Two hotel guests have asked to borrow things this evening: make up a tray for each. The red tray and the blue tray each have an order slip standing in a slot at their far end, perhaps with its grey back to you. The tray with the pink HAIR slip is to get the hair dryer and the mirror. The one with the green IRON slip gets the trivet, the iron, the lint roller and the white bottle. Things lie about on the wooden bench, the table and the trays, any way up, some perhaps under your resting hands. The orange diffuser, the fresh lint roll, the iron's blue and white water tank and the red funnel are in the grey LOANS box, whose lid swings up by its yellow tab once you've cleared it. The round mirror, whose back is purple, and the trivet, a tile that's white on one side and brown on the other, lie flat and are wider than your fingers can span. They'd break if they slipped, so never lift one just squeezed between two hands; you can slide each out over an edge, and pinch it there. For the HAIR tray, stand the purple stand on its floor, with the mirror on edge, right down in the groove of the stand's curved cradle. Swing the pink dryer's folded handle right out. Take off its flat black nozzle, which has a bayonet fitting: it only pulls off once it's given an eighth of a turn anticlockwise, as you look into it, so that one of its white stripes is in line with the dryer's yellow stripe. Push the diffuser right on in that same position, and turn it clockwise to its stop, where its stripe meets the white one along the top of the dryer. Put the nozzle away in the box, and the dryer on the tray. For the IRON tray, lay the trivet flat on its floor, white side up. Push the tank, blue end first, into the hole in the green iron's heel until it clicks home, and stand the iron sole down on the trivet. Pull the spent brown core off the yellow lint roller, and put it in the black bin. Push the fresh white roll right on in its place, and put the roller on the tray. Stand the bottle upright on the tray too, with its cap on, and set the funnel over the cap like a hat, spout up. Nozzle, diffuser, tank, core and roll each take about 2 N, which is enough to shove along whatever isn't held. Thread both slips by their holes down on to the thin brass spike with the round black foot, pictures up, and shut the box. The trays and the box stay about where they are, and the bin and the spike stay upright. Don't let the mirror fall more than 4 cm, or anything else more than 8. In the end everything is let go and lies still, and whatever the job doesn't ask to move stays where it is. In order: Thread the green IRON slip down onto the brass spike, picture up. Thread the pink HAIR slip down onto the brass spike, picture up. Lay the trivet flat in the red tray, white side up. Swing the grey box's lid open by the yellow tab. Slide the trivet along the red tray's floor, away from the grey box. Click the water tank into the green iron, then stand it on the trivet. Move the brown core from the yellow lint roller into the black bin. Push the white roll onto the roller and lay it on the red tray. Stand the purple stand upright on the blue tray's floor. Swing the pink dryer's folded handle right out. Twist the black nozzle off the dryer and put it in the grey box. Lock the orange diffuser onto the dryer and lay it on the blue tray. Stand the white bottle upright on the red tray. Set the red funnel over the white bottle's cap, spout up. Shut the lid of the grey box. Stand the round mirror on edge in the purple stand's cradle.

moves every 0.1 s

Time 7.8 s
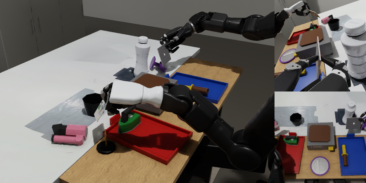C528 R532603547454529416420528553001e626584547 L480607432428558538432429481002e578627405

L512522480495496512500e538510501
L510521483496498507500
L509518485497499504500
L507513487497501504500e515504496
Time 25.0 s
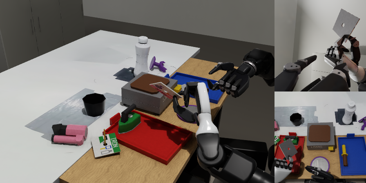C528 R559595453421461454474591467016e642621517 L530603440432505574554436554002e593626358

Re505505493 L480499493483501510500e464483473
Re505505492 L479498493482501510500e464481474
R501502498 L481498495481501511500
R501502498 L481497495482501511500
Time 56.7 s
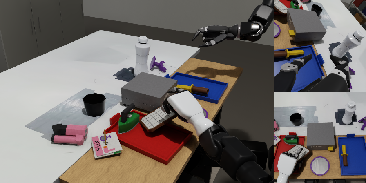C528 R564595535418548468447459574036e653545561 L532619457462537585469408526058e583625359

L512497539503494503500
L512496539502493502500e529518551
L512495537502494502500e533516551
L514499536501495499493
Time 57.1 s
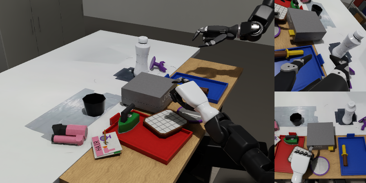C528 R564595535418548468447459574036e653545561 L537617470453533582472406522056e593631377

L514505537499495498493
L512504532499496498500e526503540
L513504534498501498500e523501537
L513507533498504496500
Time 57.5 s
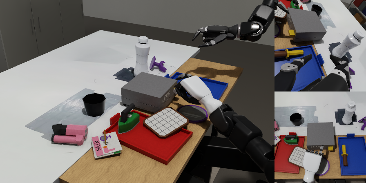C528 R564595535418548468447459574036e653545561 L542620483451537579470408525051e601632391

L512510532497504497500
L508505523498503499500e511498522
L507504519499504499500e511498519
L506505517499504498500
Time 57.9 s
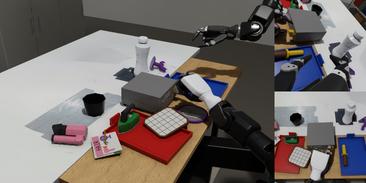C528 R564595535418548468447459574036e653545561 L545623491456541580470409529051e603632398

L506506516498504499500
L505503514499504500500
L505501512500504500500
L505502510499504500500
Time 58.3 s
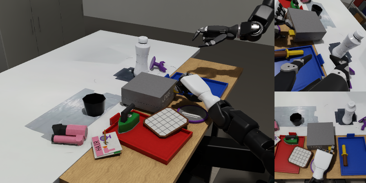C528 R564595535418548468447459574036e653545561 L546625495459543581470410533051e603631400

L505501509499503500500
L504501509500503500500e501499507
L504501509
L503501508500502500500
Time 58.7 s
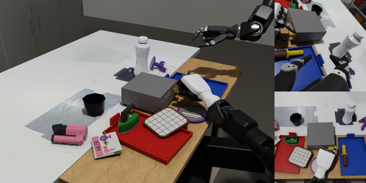C528 R564595535418548468447459574036e653545561 L548626498462544582471411534051e603631402

L502500505
L501499503
L501499502
L502499501
L502499501
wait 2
L491499497
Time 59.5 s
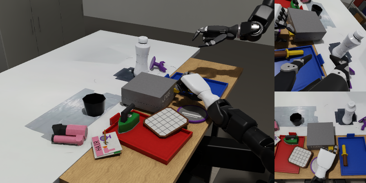C528 R564595535418548468447459574036e653545561 L548626499463544582471411535051e602631402

L481499494
L476496493
L477495493
L486485497
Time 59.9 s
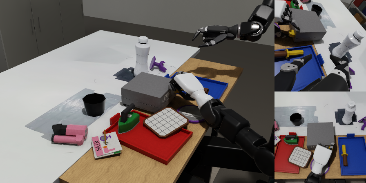C528 R564595535418548468447459574036e653545561 L541624497463544582472411535051e597631402

L493478499
L493463502
L491453504
L485447507
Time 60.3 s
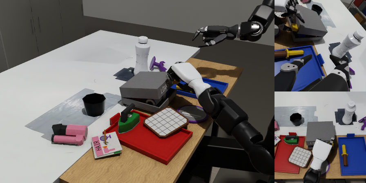C528 R564595535418548468447459574036e653545561 L538613498464546581471412537051e593630404

L481446509e467491516
L476449512e460488518
L474451514502500503500
L471458515
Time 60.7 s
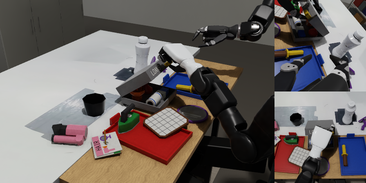C528 R564595535418548468447459574036e653545561 L530597503464545582471411536051e581626411

L469462516
L468468516
L468473517
L476480512
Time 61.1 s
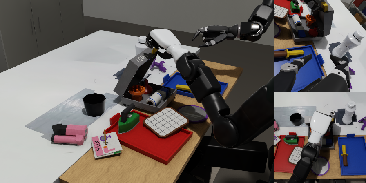C528 R564595535418548468447459574036e653545561 L519588509463544582471411535051e570619419

L475484512e474482510
L471487515e472479510
L475488511
L473491512
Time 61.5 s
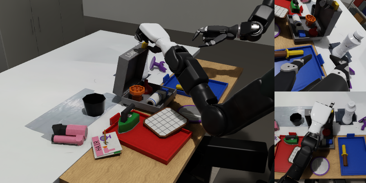C528 R564595535418548468447459574036e653545561 L510585515464544582472411536051e562613423

L470493514
L473494511
L477496510
L479498509
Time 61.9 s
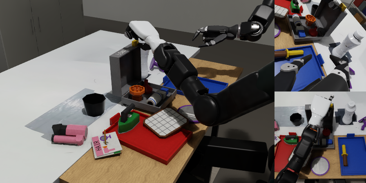C528 R564595535418548468447459574036e653545561 L502584519463544582472411535051e557607426

L484498506
L496491500
L505485495
L508483493
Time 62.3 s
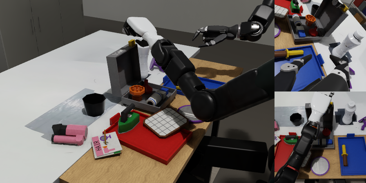C528 R564595535418548468447459574036e653545561 L501580520463543582473410535051e555605428

L509485493
L504493495
L500497497
L498502498
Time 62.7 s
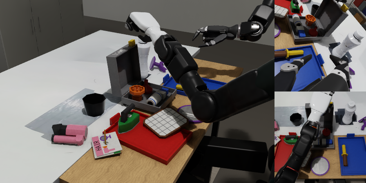C528 R564595535418548468447459574036e653545561 L503576519463543583473410534051e556605427

L498502498
L498502498
L498502498
L498502498
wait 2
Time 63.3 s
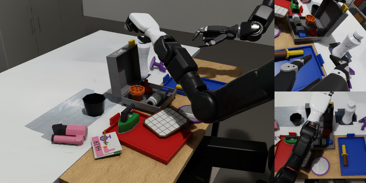C528 R564595535418548468447459574036e653545561 L502577518463543582472410534051e555606427

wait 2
L500507487497499494500
L499514474494499488500
L498512475496499490500
L496512473496498491495
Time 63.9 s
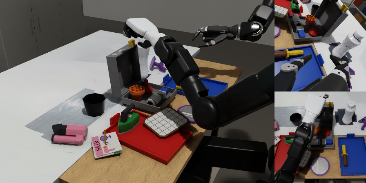C528 R564595535418548468447459574036e653545561 L502582511468554578460418540050e555608423

L498515470494499488495
L498511475496499491500
L496510474496498492500
L498514471494499488500
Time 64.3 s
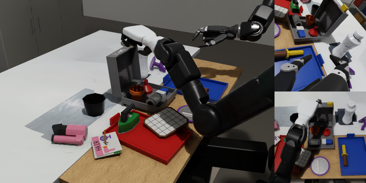C528 R564595535418548468447459574036e653545561 L501587501476564573447428546047e555611418

L497510474495499491500
L494509472495498492500
L496513469494498489500
L495509475496498491500
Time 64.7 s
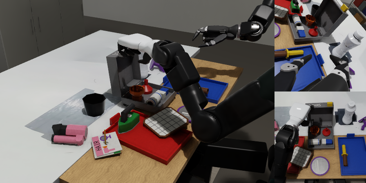C528 R564595535418548468447459574036e653545561 L500592490485573567437441550047e553611412

L494509474496498491500
L496512471495498488500
L495509476496498492500
L494509475496498492494
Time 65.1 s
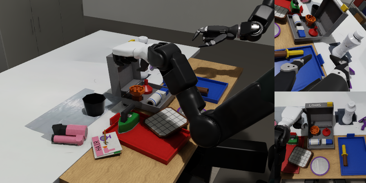C528 R564595535418548468447459574036e653545561 L499597480494579561429454553045e551611407

L496513471495498488494
L494510474496497491500
L493511473496497492500
L495515471495498489500
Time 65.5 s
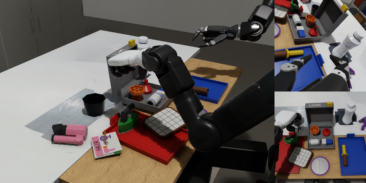C528 R564595535418548468447459574036e653545561 L498602470505583555422468554041e548610402

L494514473495498490500e490495478
L493514472495497491500e489494475
L493516470494497490500
L493517471494497490500
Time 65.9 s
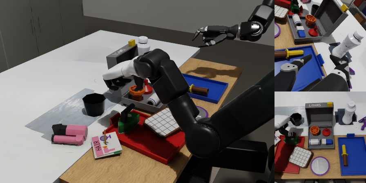C528 R564595535418548468447459574036e653545561 L496608460515586549417484553041e545609394

L495510482497498494500
L496507486498499496500e494495483
L498508487497499495500e493493481
L495509484496498496500
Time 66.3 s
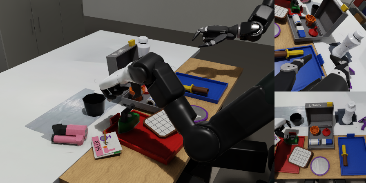C528 R564595535418548468447459574036e653545561 L494612454521586546415493552041e543607389

L496507487497499497500
L498506490498500497500
L498505492499500497500
L498505493499500498500e496494487
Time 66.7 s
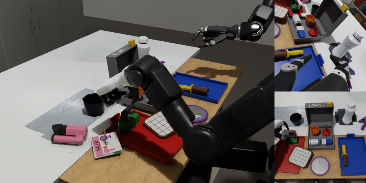C528 R564595535418548468447459574036e653545561 L494614451525586544415498552041e542606386

L499504493499500498500e495493486
L497505491498499498500
L497503493
L499502497
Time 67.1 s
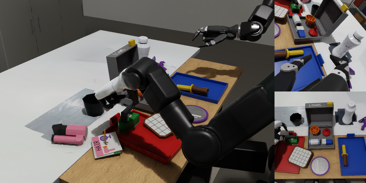C528 R564595535418548468447459574036e653545561 L493615448526586543414501551041e541605382

hold
hold
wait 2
L500507503500499500500
L501513505500498500500
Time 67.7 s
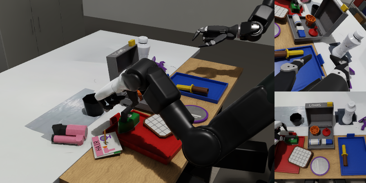C528 R564595535418548468447459574036e653545561 L493617448526586543414500551041e541605382

L502516506
L504515506
Re507506501 L503512504
Re508507501 L502510503
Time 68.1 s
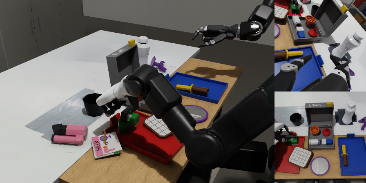C528 R564594535418548468447458574037e654546561 L494621449526586544413501549041e543607383

R503503501 L502509503
R503504501 L502507503500500501500
L502507503
L502508503
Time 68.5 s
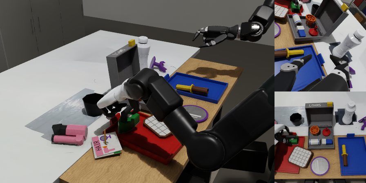C528 R565595535419549468447459574037e655547562 L494624450525586544413500549041e544609383

L502505503
L501503502
hold
hold
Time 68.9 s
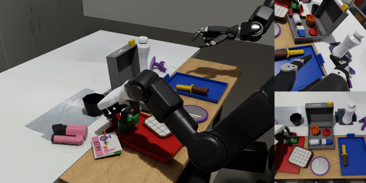C528 R565595535419549468447459574037e655547562 L494625450525586544413501549041e545609383

hold
hold
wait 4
L500499500500500500494
L500499500500500500494
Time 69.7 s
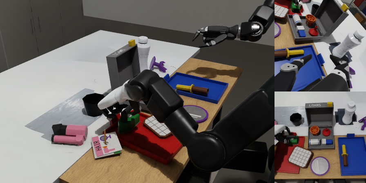C528 R565595535419549468447459574037e655547562 L494625451525586544413500549037e545609383

R498502494503495505500 L500496500500500500488
R496504488506489510500 L500492500500500500488
R495510488507488510500 L499482499500499500488
R496514487507488510500e500530499 L499472499500499500489
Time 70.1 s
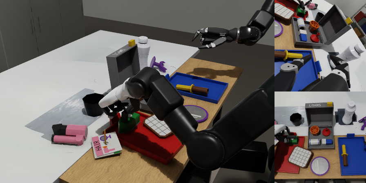C528 R563595530418541460443443560037e654552561 L495622451526586543413502550016e544609383

R496512486507488510500e501531498 L498471488504498502491
R498516487506489508500 L497475475507496504494
R498517487506489507500 L499488462508494503495
R496511487506489507500 L502499458509494503500
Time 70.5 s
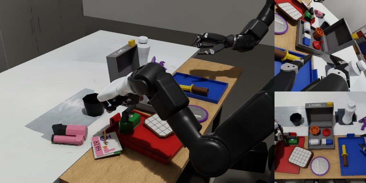C528 R562598525421536451442430542037e653560561 L494613443520582553411492545000e546609377

R496507490505492506500e499520497 L502504462507494502500
R496505490505492506500e501521496 L503505462507494502500e523510465
R499509489505491506500 L503503460508495503504e526509465
R499511490505492504500 L501504461506495502500
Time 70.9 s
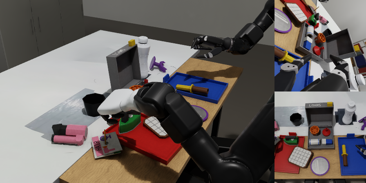C528 R560600520424534444444422527037e652566560 L495613429513576564409483538000e554613365

R497507489505492505505 L502505461507494501500
R496504488507490507505e492514496 L503502461508494503500
R495503489506491506500e493513496 L502503464507495502500
R496505490505492505500 L503504463507495502500
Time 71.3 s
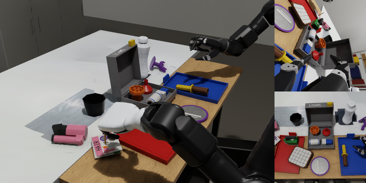C528 R559601516428534439449415512038e649570559 L495613417506568573408476530000e564616357

R498507487507490505500 L502502460508494502500
R496504488506491505500 L502503463507494501500
R495502488506491506500 L503504463507494502500
R495501487508490507500 L503502462508494503500
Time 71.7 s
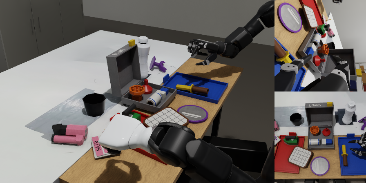C528 R559604512434537434454411496038e644572557 L495612404498560580408468521000e572617351

R495501488507491505500 L502504464507495501500
R494501486508490506505 L502505480504497499500
R494502483510488508505 L501503492
R493502481511487508505
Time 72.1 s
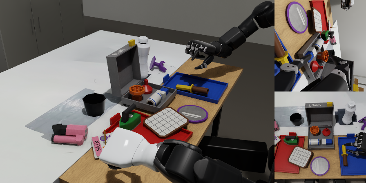C528 R558607507441542431464410477040e638572556 L495614396494556582407468516000e577618348

R492502480511486508500
R491502480512486508500 L501498501
R491502479512487508500 L500498501
R491502479512487508500 Le501497494
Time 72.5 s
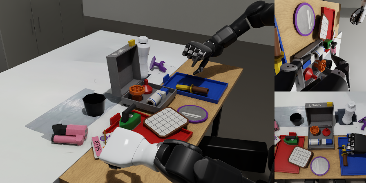C528 R556610500449549429479413455041e629571554 L495613397494555583407467515000e577618348

R491502479512487508500 Le501497494
R491502479512487509505
R490502478512487509505
R490502478513487509500e469484487
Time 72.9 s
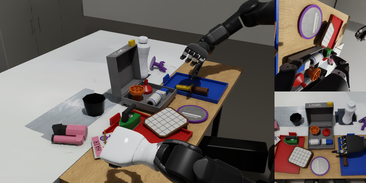C528 R554613493455557431496422438043e620569550 L496614397495555583407468516000e577617347

R490502477513487509500e468482486
R489501477514487509500
R489501478514488510500
R490503478514488509500
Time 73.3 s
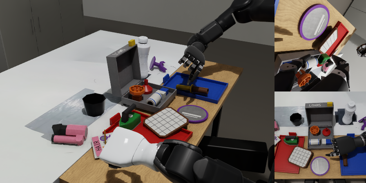C528 R551616486459565437516437424043e611563546 L496614397495556583407468516000e577617347

R491505478514488508500
R490505477514488509505
R491504477514488509505e473479480
R492504476514488509500e473477478
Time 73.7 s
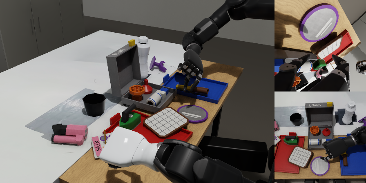C528 R548620479460573445533455417045e602559540 L496613397494555583407467515000e577617347

R492503476515488509500 Le501497495
R492503476515488509500 Le501497495
R493504476515488509500
R496501483509492505500
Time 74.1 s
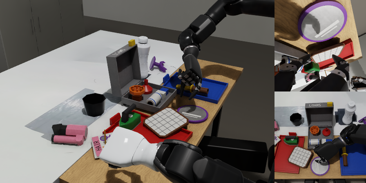C528 R546623472459579454549476416045e595552533 L496613397495555583407468516000e577616346

R497500485508493504500
R496504488510494505500e486483481
R497503486509494505500e485482479
R498499488506495504500
